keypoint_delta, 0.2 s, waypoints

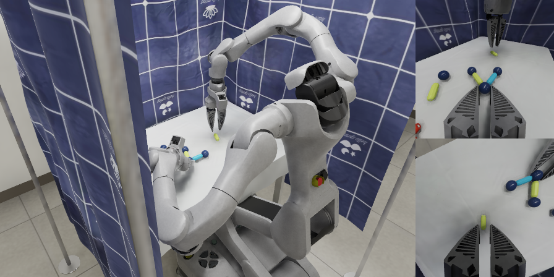R 39 824 1298, -1 100 0, -96 -1 -26, 30. L -85 863 1087, 25 62 75, 95 0 -31, 31. Camera 889, 0 56 83, 100 0 0

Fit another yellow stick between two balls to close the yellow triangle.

R502502500507500502498501499 L500500500493500502507500498
